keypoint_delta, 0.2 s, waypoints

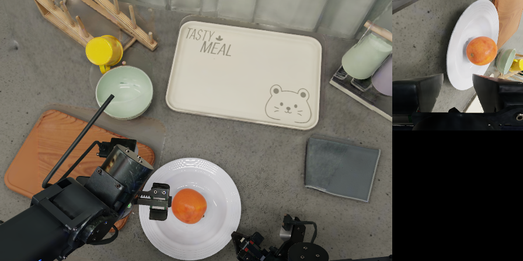R 91 781 62, -51 67 54, -56 -73 38, 44. L -122 679 137, 8 95 30, -99 4 11, 86. Camera 862, 0 93 36, 100 0 0

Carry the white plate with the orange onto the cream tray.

R495515497486498488498504492 L411473502511489538511498493
